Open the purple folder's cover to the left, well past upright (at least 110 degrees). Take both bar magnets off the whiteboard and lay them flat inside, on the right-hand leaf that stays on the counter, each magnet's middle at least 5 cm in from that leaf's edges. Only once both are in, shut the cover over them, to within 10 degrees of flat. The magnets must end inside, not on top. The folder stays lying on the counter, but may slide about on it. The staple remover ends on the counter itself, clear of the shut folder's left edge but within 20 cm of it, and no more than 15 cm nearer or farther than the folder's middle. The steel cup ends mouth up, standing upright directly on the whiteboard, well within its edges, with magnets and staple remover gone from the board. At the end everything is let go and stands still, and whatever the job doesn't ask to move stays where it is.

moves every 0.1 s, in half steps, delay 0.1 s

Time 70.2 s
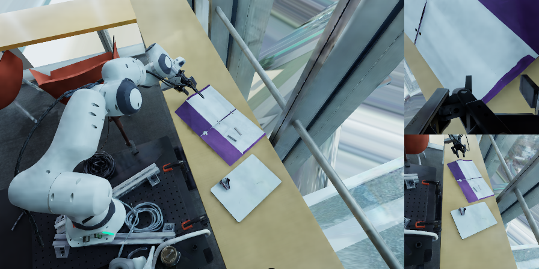C559 R488754476556582490419557515060e423649378

R503510525499486494500
R503504523500488498500
R504500519500490500500
R503502517500492500500
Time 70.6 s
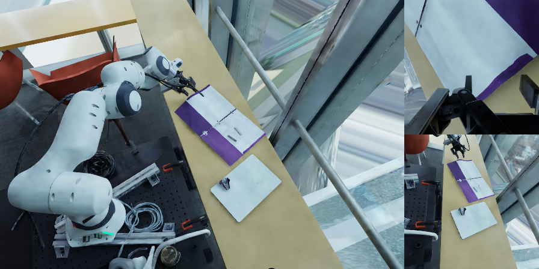C559 R488756478559580491421560511060e422652378

R503504515500492500500
R502506513500494500500
R503506507
R503504505
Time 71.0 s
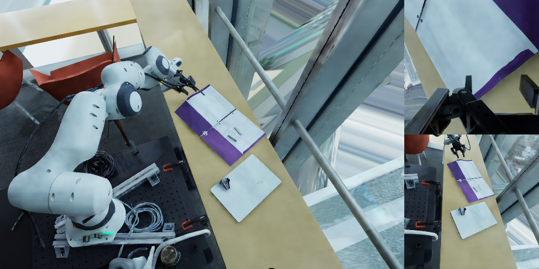C559 R488756479560580493421560508060e422653378

R504502503
hold
hold
hold
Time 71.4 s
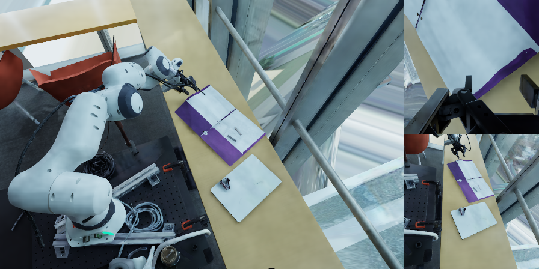C559 R489756480560580493421561508060e423655378

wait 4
R499520496
R501538494
R509550487
R517556485502498500500
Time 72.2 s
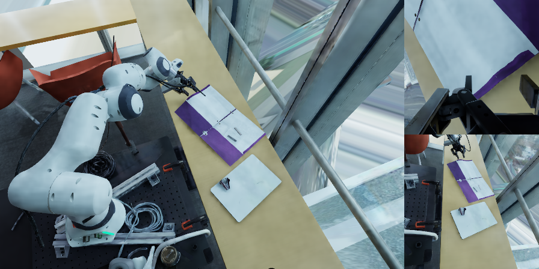C559 R488758479560580493421560507060e423656377

R526542483
R533524480
R537498479
R537480479
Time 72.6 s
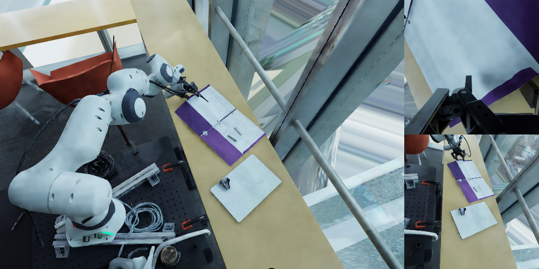C559 R492765476559580494420560506060e425659377

R537452481500504500500
R536430483500506500500
R534408472500512502493
R533396458498518502493
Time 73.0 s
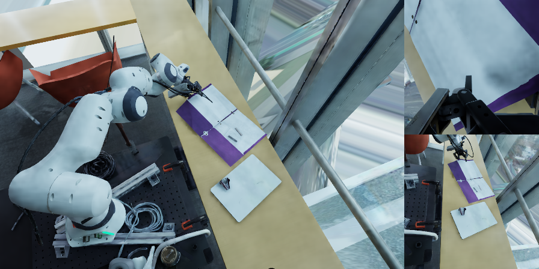C559 R497761476560580495420560508060e427655377

R537388430498534508487
R539384406498550512493
R544384382502566521486
R543386370505576527492
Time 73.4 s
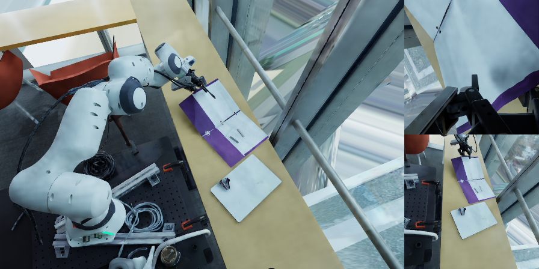C559 R505746471557581488421559520046e430643376

R543394360513582535495
R541400357520588543500
R536418362531586549495
R529430367541586551495
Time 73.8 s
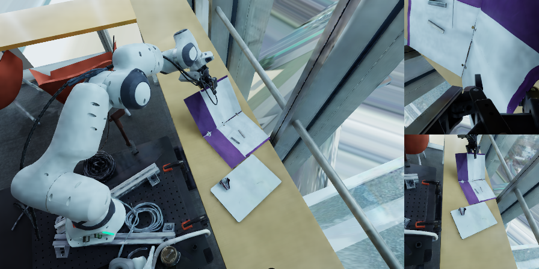C559 R517730455538589476428545553038e437628372

R523448378549582551500
R520458390556580546500
R525472395563572541500
R532480394568564538500
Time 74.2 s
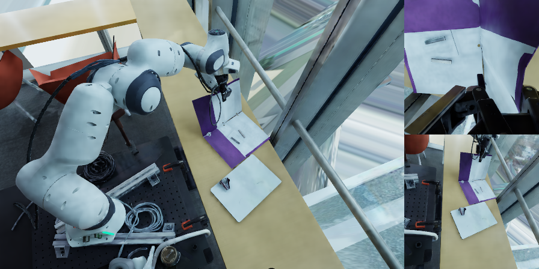C559 R528723439509599492449512585033e450613360

R546496385571542533500
R558506377572522529500
R562526374569510522500
R565542379567504520500
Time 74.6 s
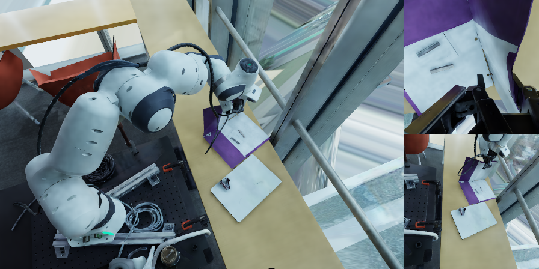C559 R541724425495596528468472590033e462605343

R563564392564502517508
R561584408564500515508
R555606428558500514508
R552616445554500513500
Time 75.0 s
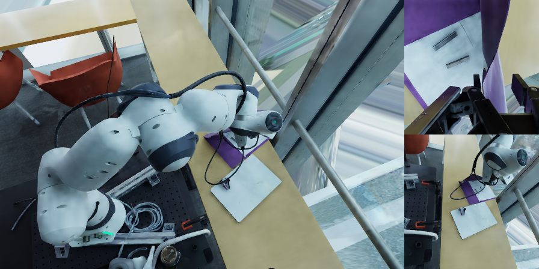C559 R553733405487582556471443577042e477610323

R545616468544500513500
R538612485536500511500
R534600495529500510500
R533590497523502509500
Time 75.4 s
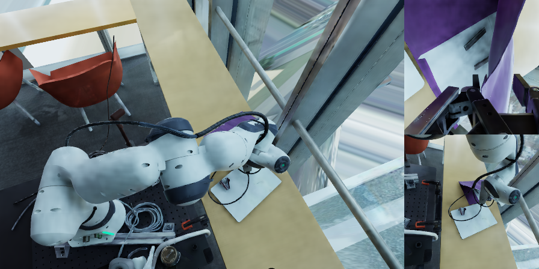C559 R559750395483569571473428564044e487628312

R542560486517502507500
R548536473513502505500
R545514470509500504500
R532504472505498503500
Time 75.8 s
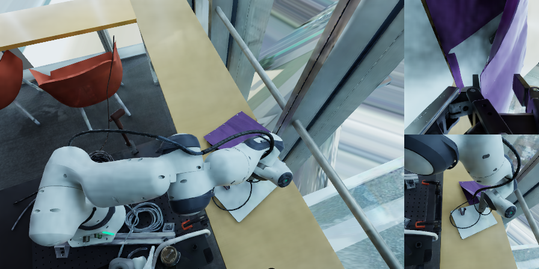C559 R565759392483563576475423558044e490642309

R513504484
R499508496499496506500
R487510502499496506500
R485512503497496505500
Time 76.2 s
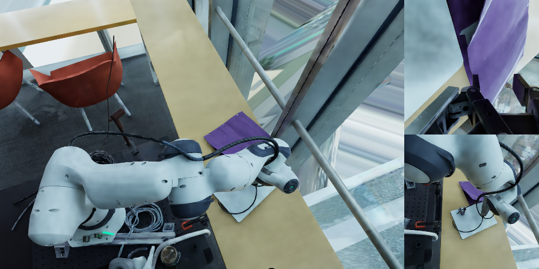C559 R570758389484561578474421556044e490646308

R483512503497496505500
R483512503497496505500
R485510501497498505500
R492508500
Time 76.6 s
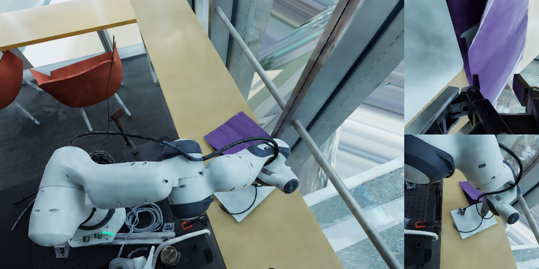C559 R569759389482560578474421556044e490647308

R496504499
hold
hold
hold
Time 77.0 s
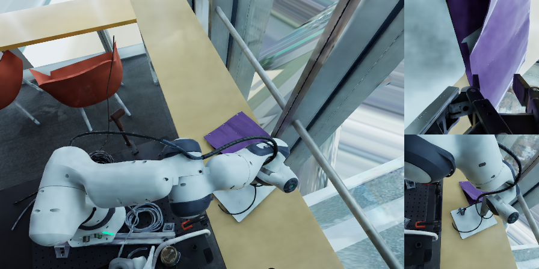C559 R568760389481561577475421557044e490647309

hold
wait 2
R504474493489516506500
R506448483479534512500
R493432462464554517515
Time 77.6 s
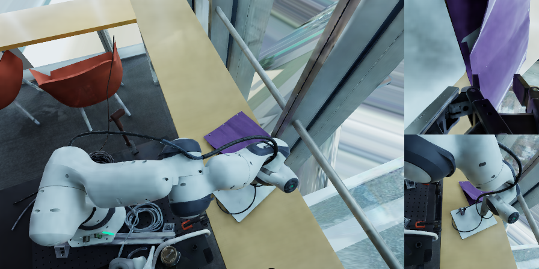C559 R569759389483562576479422559044e489645309

R471420441453566521515
R429440408443576527512
R392460378439582530500
R361482351434586532500
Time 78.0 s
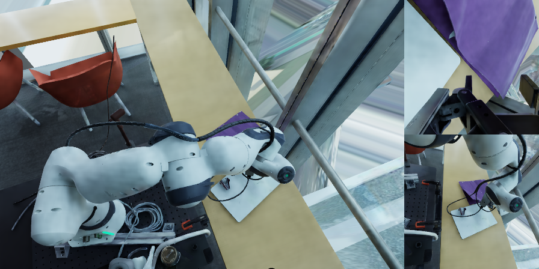C559 R571752384498575566509435575060e486627313

R343494336434590534500
R340494333434590532500
R341490337435592530500
R356486355440584527500
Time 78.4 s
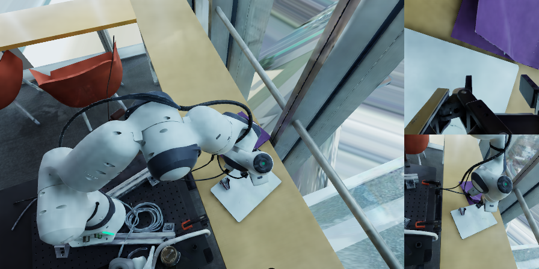C559 R555754363506593537554466577060e477608323

R367486369444576523500
R389494394456562518500
R404504409464550515500
R429514437477532512500
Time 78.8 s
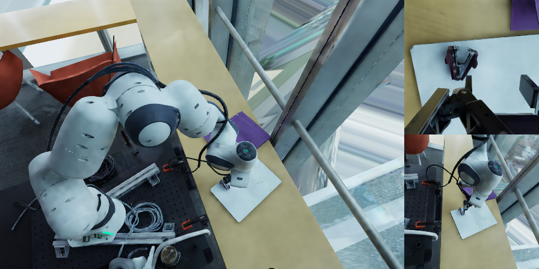C559 R539754346503600509582492556060e465601336

R450518455486520509500
R467516473493508507500
R475512481495502505500
R478508485
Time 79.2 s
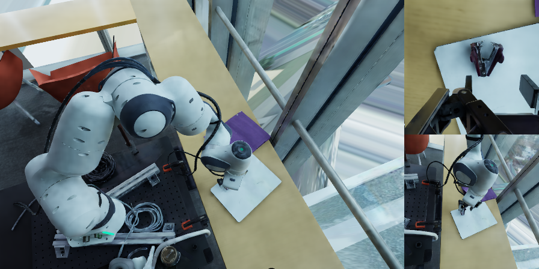C559 R534756341501600501589499546060e462601340

R480506490
R481504492
R481504492
R483504493
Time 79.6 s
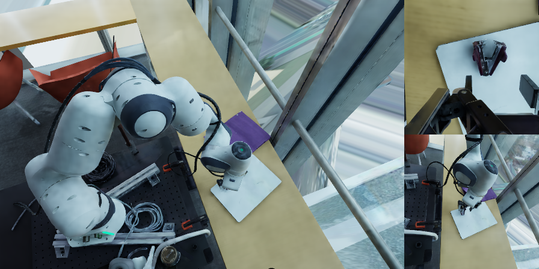C559 R533756340500600500589500546060e463601340

R487502495
R492500498
R496498501
R500496502
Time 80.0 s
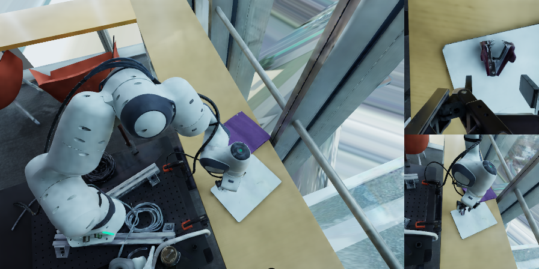C559 R532757339499600500588501547060e463601340

R500496502
R500496502
R500496502
R500496502
R500496502
R500496502
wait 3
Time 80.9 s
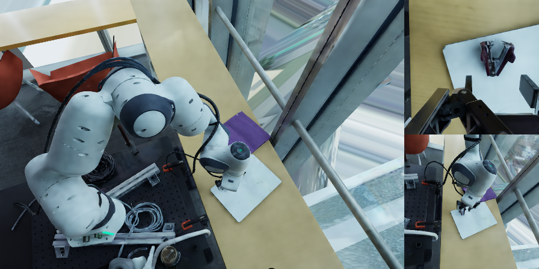C559 R531756339499600500588501547060e462601340

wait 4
R504522501500510498500
R505542503500520498500
R506558501500518498500
R508572500500514498500
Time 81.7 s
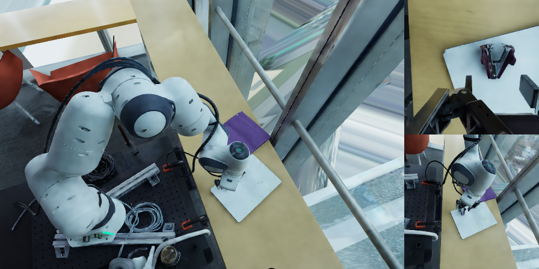C559 R531757340499600500590501543060e463601340

R515568499500508498500
R518558500500506498500
R520542500
R520530502
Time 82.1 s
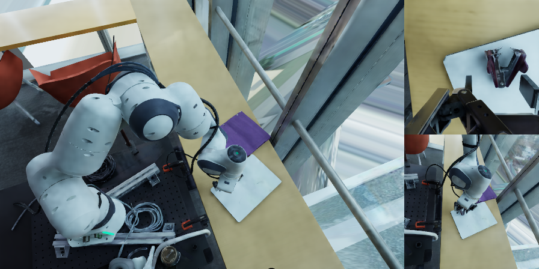C559 R529764339498600499591502540060e465605341

R520522504
R518518504
R516518503503504496460
R514518501502502498460
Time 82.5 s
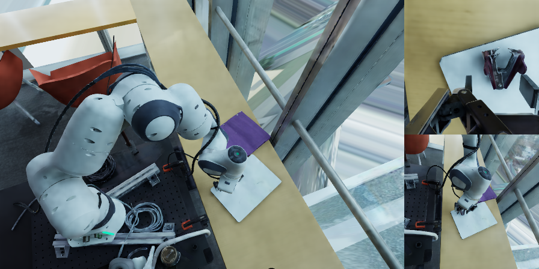C559 R530765339499600499592501539058e466607341

R508514500500500498460
R506510499500498500460
R502502500500498500464
R500500500500498500474
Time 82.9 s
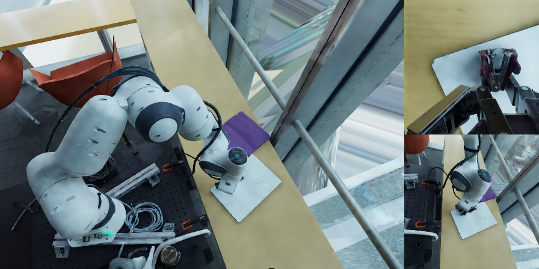C559 R532767340500600500592500538024e467609341

R496500499500498500479
R496500499500500500479
R496500497500500500479
R496500497
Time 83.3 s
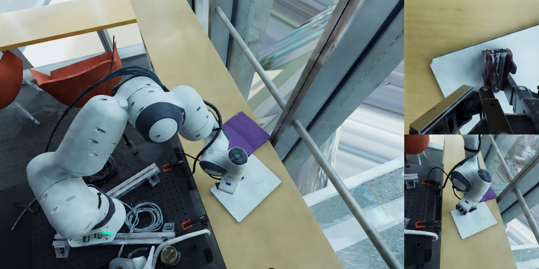C559 R532767340500600500592500539021e467609341

R496500497
R496500499
R496500499
R496500499
R496500497
R496500497
R496500499
R496500497
R496500497
R496500499
R496500497
R496464499
R496430499
R493386515
R490348531
R474352576
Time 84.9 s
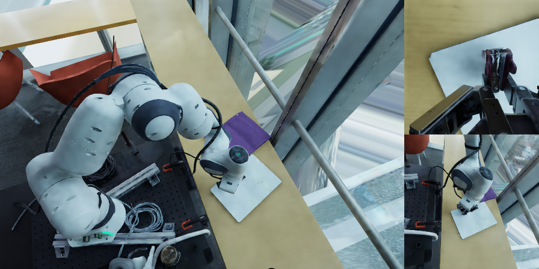C559 R534762340502600500592498539021e465606342

R461370611
R452412647499502506490
R448448667497502505490
R454474678495502505490
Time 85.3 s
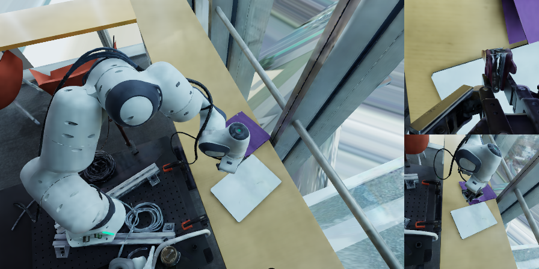C559 R532745358502600503592497540021e454596344

R465484683493502505490
R475490685493502503490
R483494684491502502490
R487498685491504502490
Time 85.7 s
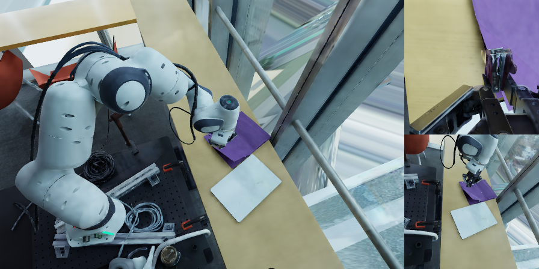C559 R524743387500600504592498540021e446598352

R489500687492504500490
R490502692492502500490
R490502692492502500490
R491510686490502500490
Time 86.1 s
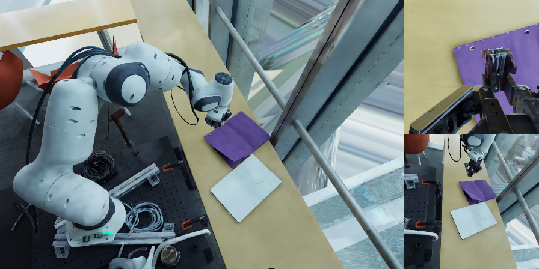C559 R520743416499600504592499539021e442607361

R495518678490502498490
R498546649490502498490
R502572621491502496490
R506598579489502496490
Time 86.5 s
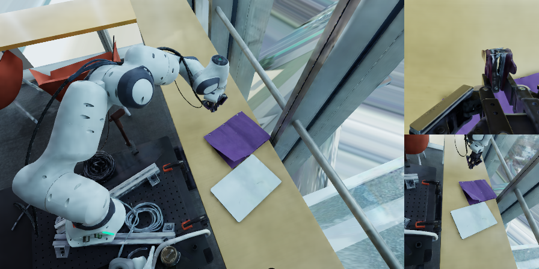C559 R517745441498600504592500539021e443621368

R510612551491502496490
R512604529491502496490
R513588517493500496490
R512558513493500496490
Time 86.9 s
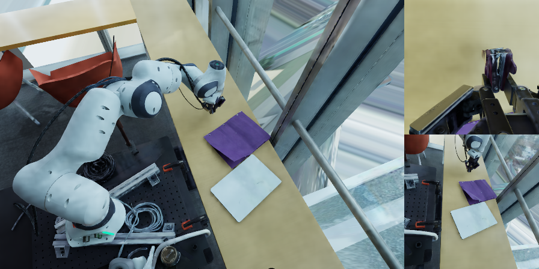C559 R516762448499600503592500539021e445639370

R509534514495500497490
R507512514495500497490
R504498513494500499490
R500492508494502499490
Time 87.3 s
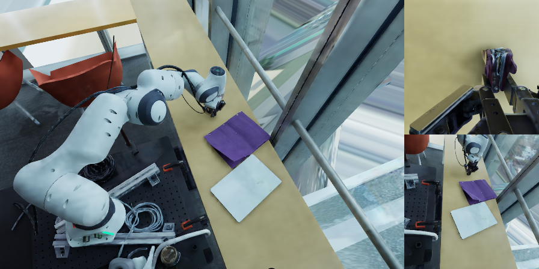C559 R518769449499600503592500539021e447647370

R499492504492502498490
R497492504492502498539
R496492501492500498539
R495492503494500499538
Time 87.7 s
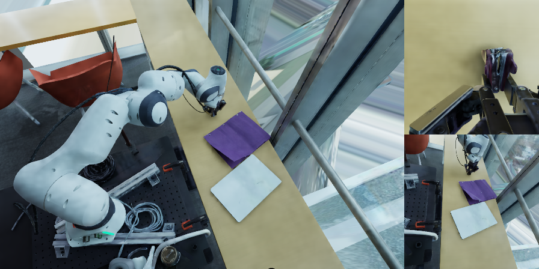C559 R518769449499600502592500539031e448649369

R498496502496500499528
R498498500498500500519
R500502498498500500509
hold
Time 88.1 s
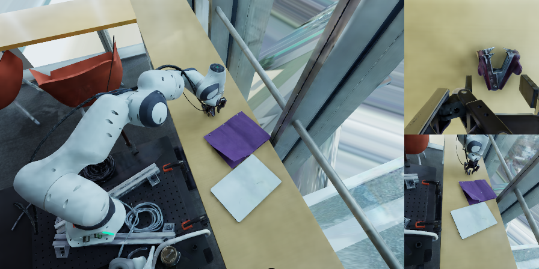C559 R518768450499600500592500539060e448649369

hold
hold
hold
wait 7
R500464500500500500514
